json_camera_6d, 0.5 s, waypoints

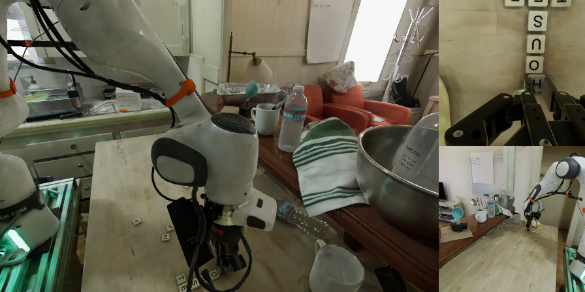R 9 268 482, -3 89 46, -43 -42 80, 17. Camera 477, 3 -89 -46
{"arm": {"position": [0.009, 0.268, 0.482], "rotation": [-0.904, 0.171, -0.391, -0.426, -0.423, 0.800], "gripper": 0.017}}

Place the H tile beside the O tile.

{"arm": {"position": [0.009, 0.271, 0.482], "rotation": [-0.901, 0.175, -0.398, -0.433, -0.424, 0.795], "gripper": 0.000}}
